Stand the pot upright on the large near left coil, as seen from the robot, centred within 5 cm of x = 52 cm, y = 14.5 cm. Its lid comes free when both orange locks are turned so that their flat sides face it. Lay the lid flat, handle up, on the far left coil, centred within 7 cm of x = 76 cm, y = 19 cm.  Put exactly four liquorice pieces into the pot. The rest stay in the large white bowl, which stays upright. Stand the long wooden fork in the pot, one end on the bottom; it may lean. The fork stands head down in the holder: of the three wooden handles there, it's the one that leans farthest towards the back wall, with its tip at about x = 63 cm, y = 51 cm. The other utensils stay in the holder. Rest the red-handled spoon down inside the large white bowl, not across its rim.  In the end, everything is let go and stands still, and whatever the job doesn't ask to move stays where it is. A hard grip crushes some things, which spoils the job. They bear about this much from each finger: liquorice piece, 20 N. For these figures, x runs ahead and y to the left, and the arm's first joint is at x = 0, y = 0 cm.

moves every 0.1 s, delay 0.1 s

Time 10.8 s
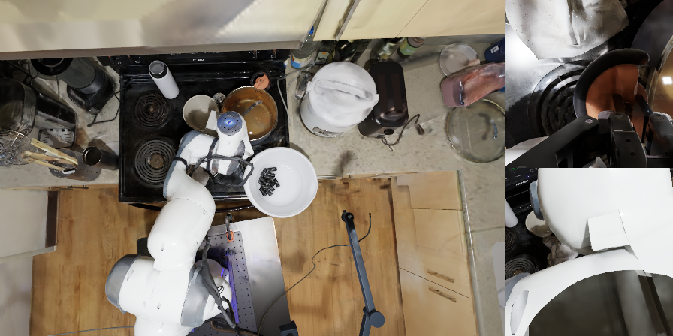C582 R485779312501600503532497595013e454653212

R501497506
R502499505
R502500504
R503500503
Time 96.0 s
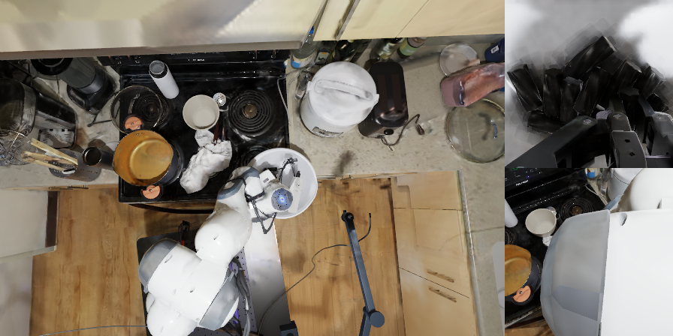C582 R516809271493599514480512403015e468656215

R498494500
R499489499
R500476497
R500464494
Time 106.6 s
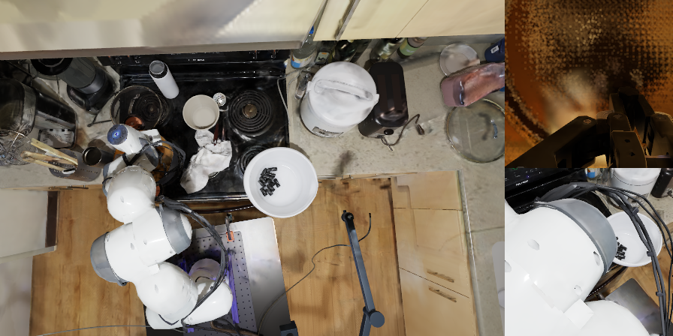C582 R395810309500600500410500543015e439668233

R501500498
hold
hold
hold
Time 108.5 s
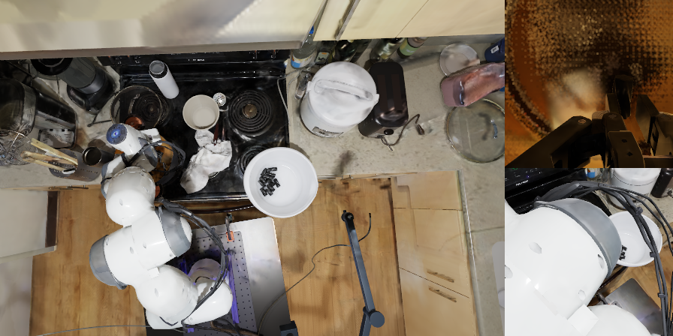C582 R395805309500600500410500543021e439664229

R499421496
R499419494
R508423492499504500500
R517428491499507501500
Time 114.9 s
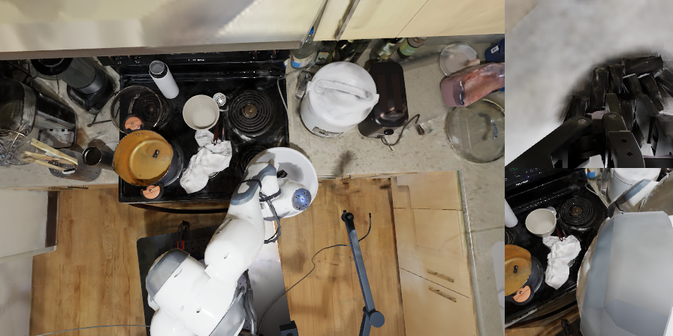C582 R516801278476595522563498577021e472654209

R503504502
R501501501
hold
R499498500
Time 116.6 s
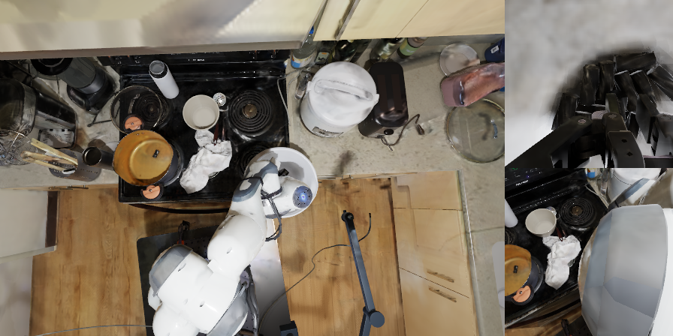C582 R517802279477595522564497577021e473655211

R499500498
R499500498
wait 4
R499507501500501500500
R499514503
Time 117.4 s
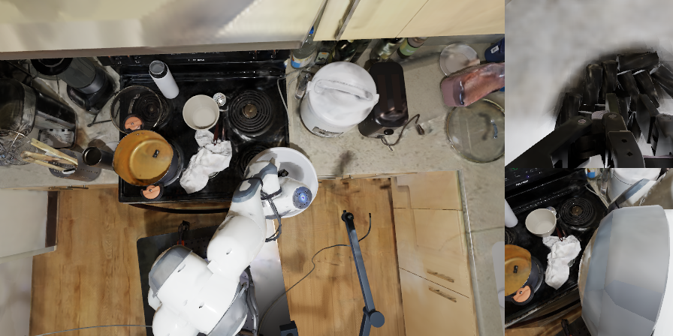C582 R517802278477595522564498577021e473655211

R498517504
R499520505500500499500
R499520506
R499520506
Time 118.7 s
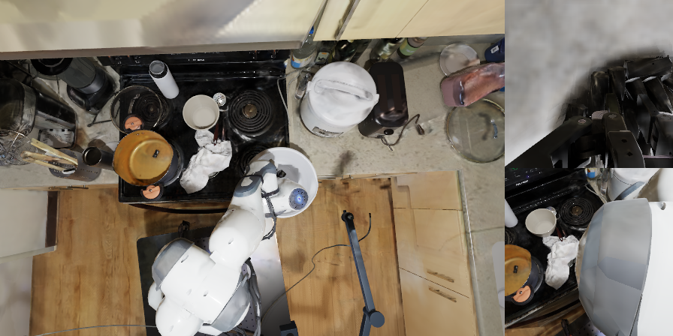C582 R515807279477594523565497576021e474657215

R502508504499500500495
R502505503500500500495
R501501501
hold
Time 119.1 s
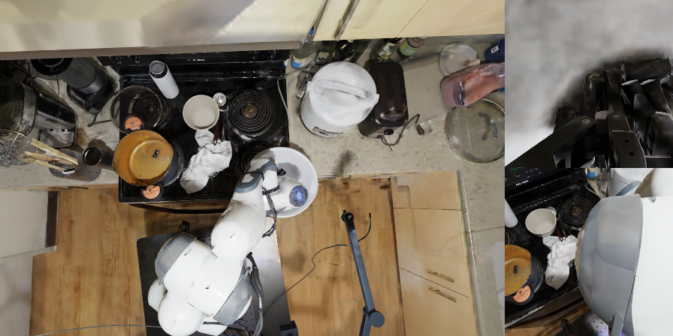C582 R516809280477595523565497576016e475658217

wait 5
R502495497
R503489496
R507474492
R510459488
R511448486
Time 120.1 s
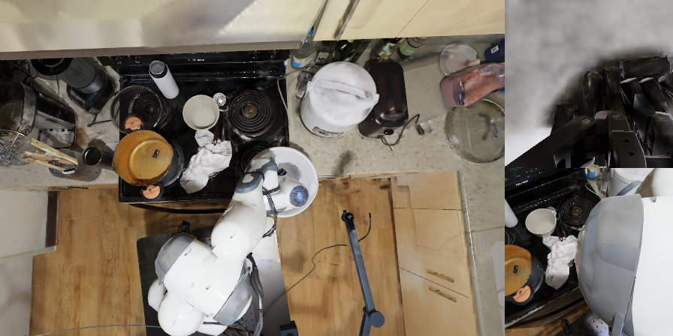C582 R518807280478595523564496577016e474657215

R506442485
R498453486
R492467487499501503500
R488480487498501503500
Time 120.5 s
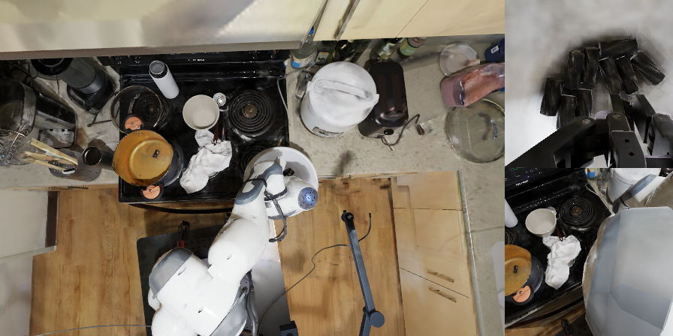C582 R523796279479595524565494576016e473654208

R487488487498500503500
R488490488498500503500
R489490489498500503500
R491489491
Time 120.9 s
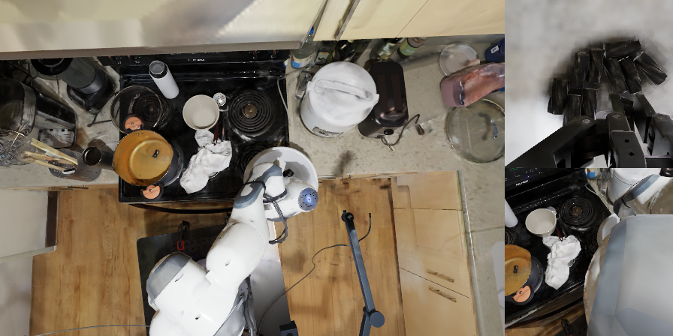C582 R521795277478595523564497576016e472653206

R494490495
R496494497
R498498499
hold
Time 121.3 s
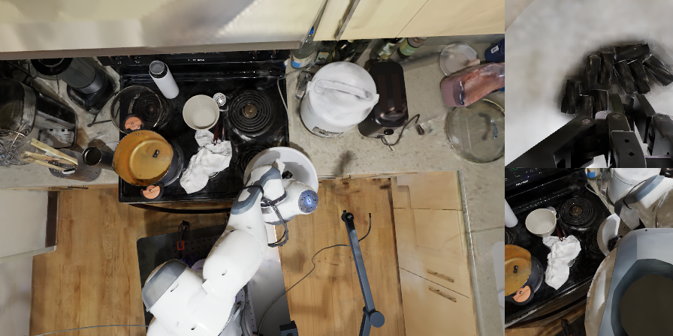C582 R519792276477594523565498576016e470652203

R501502501
R502502501
R503502501
R503502501
R503502501
R502502502
R502502502
R502502502
R502502502
R502502502
R502501502
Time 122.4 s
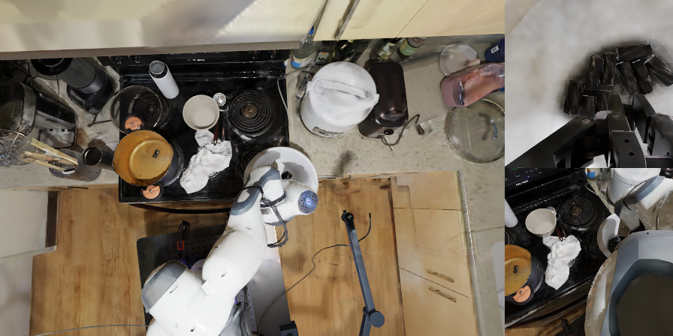C582 R519793276476595523565498576016e470651203

R502501502
hold
hold
hold
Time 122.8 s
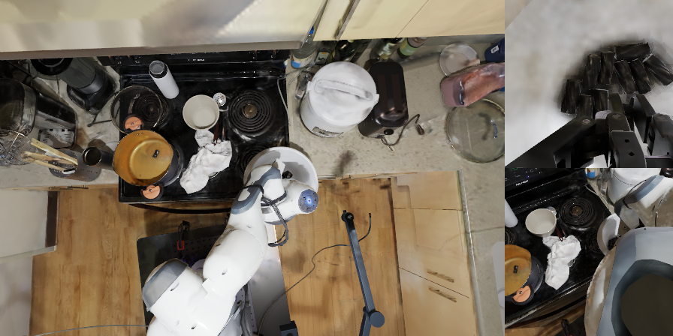C582 R520793276477595522565498576016e471652203

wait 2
R500482500498500497500
R500465499495500494500
R491445501493500492500
R479430501492499491500
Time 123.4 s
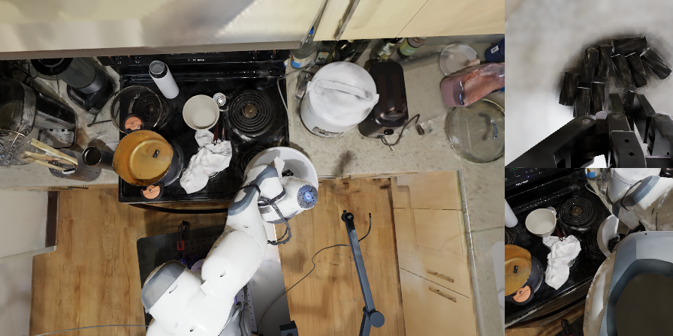C582 R521788277482597516564499577016e469650200

R464439501495498493500
R454455500497497495500
R447472498498496497500
R458487494498497498500
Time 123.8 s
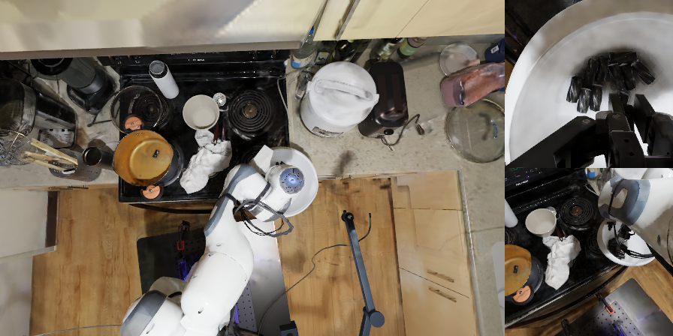C582 R511772280489599511561498580016e463647189

R458493494499497499500
R457495494499496499500
R451495496499495499500
R459495495500496499500
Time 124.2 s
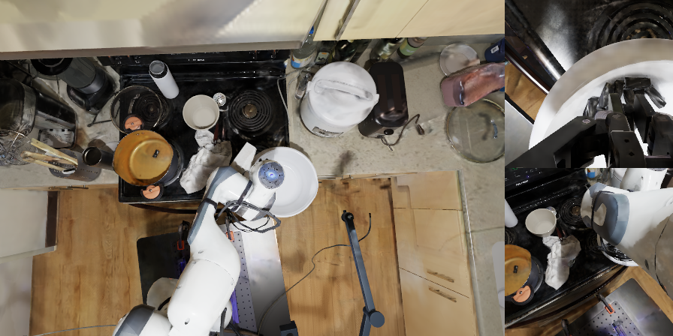C582 R500772281490599508557499582016e460647185

R458495496500496499500
R458494495500496498500
R453494497500495498500
R462495496500496498500
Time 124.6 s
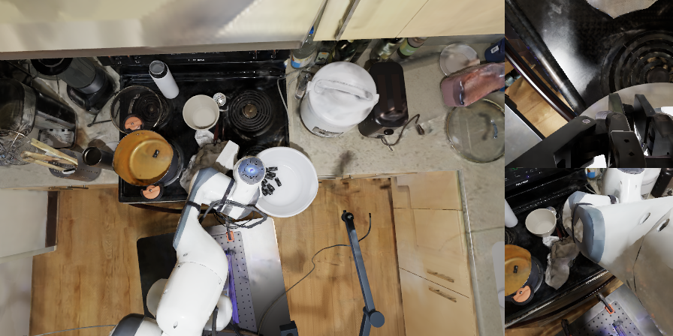C582 R487771282490599507553499585016e457646182

R461495496500496498500
R460495496500496498500
R454495497500496498500
R463496496500497499500
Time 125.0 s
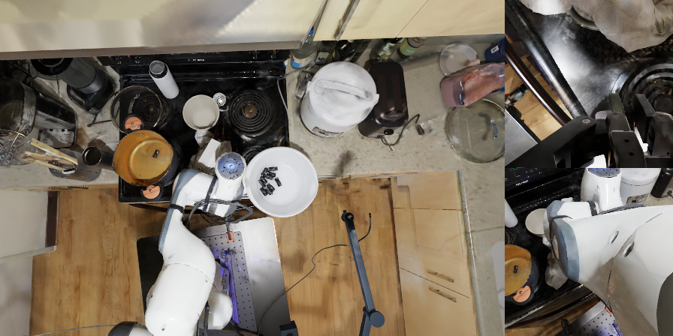C582 R475770284492599506548499588016e455646181

R462496495500496499500
R461496496500496499500
R455495497500495498500
R463495496500496499500
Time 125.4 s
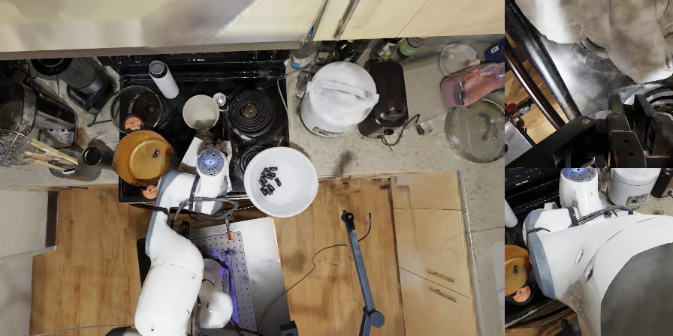C582 R463770286493600505544498590016e453646180

R462495496500496499500
R462495497499496499500
R456495498499496499500
R464495498499497499500
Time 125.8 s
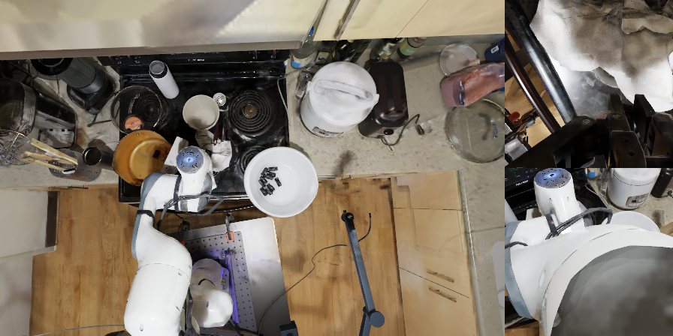C582 R452770286494600505539498592016e452646180

R463495499499497499500
R461495501499496499500
R456495502498496499500
R464496502498497499500
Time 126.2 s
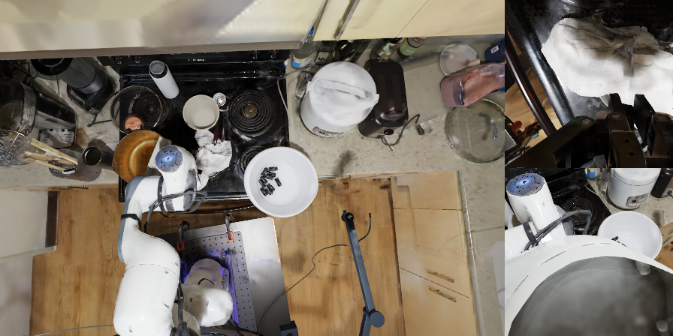C582 R440769287495600505534497594016e450646180

R463498503498496499500
R462499504498496499500
R457499505497495499500
R465499504497496499500
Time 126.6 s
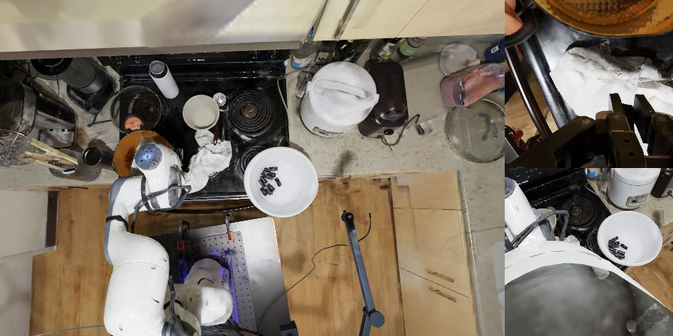C582 R428768288496600504530497595016e449646182

R464499505497496498500
R463499506497496498500
R457499506497495498500
R465500505498496498500
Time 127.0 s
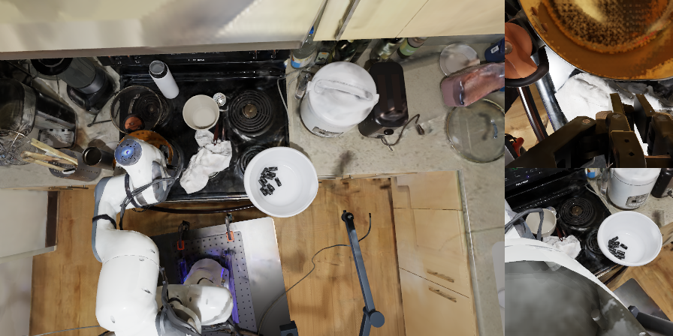C582 R416767290497600503525498597016e448647187

R464502505498496498500
R462503505498496498500
R457504506497495498500
R465503505497496499500
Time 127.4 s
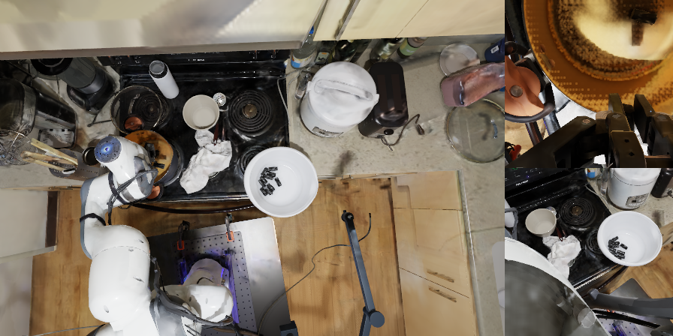C582 R405767291499600503520498598016e446647192

R471516505497497499500
R477528505498498499500
R477538504498498499500
R481546505
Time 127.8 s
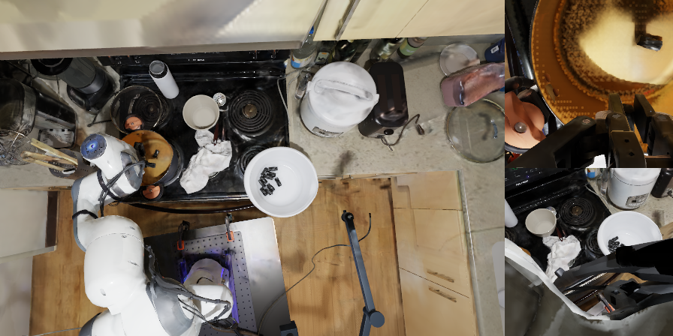C582 R397773292501600500517500599016e445649200

R486550505
R491551505
R494539504
R496538503
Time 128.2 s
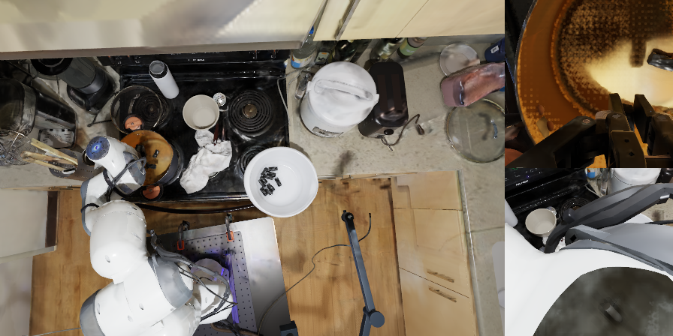C582 R395787292501600499516501599016e444653210

R497537503
R498537503
R498536502
R498526502
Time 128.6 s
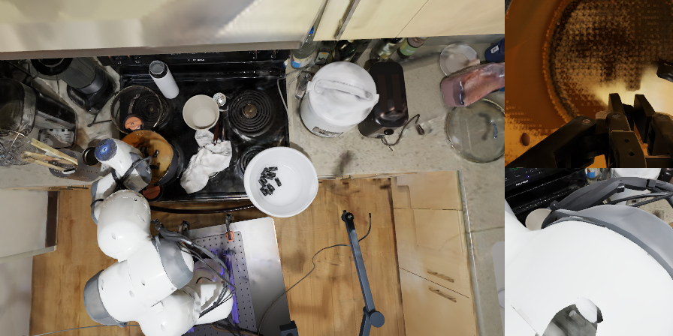C582 R394798292501600499516501599016e443656218

R498521502
R498516503
R497514503
R497513503
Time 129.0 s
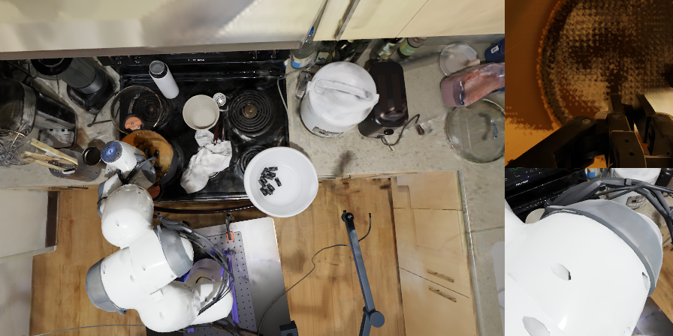C582 R395804292501600498516501599016e442659222

R497512503
R497511504
R497511504
R497511504
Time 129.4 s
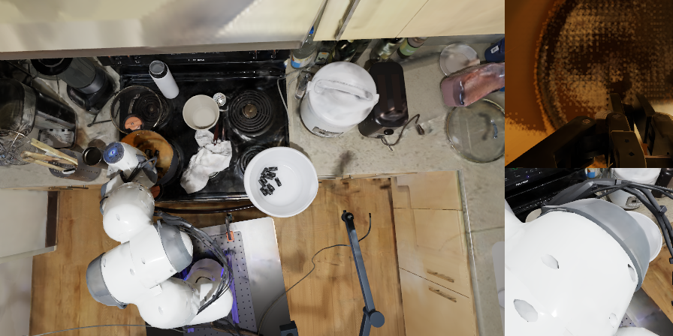C582 R395807292501600499516501599016e441661224

R497509504
R498506503
R498503503
R498501503
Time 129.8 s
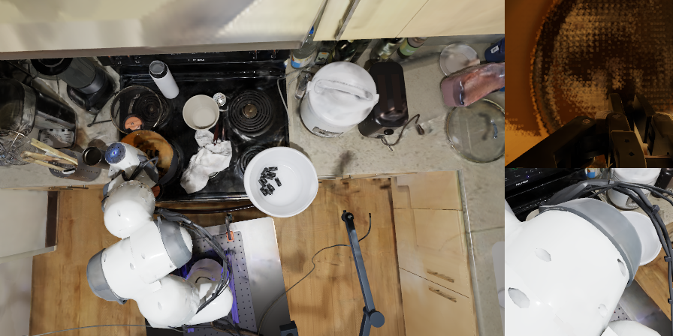C582 R394810292501600498516502599016e441662226

R498500503
R498500503
R498500502
hold
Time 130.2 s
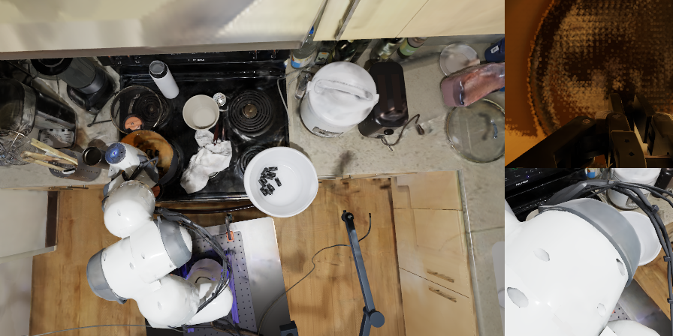C582 R394810293500600500516500599016e440662226

hold
hold
hold
hold
R501500500500500500507
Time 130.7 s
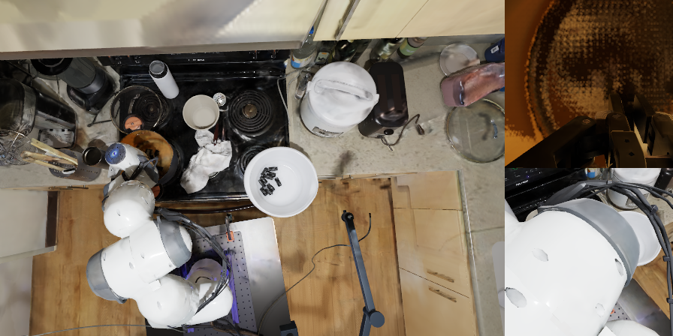C582 R394810293500600500516500599016e440662226

R500500499500500500507
R500500499500500500505
hold
hold
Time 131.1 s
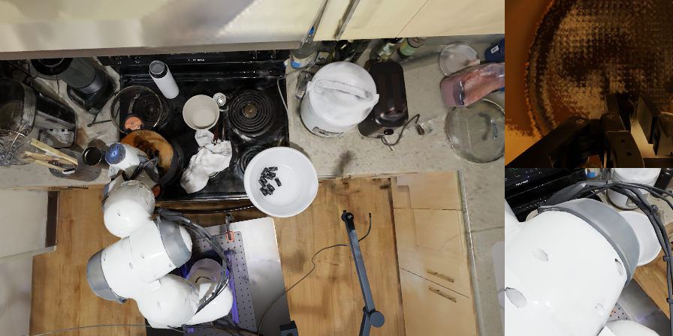C582 R394810293500600500516500599023e440661226

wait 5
R501484500
R501468500
R501445500
R501427497
R502415493
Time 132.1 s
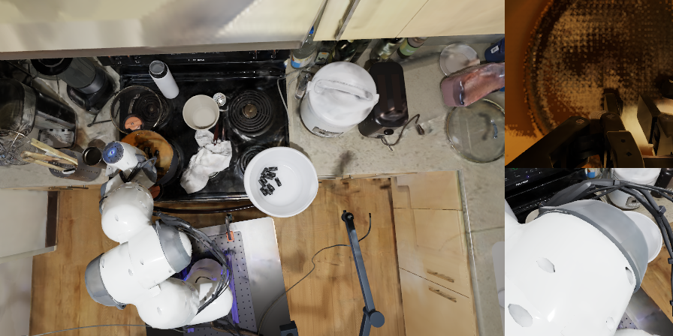C582 R393801295500600502517498598023e441658220

R503410491
R513414489497500500500
R522419488497502500500
R534442487497504501500
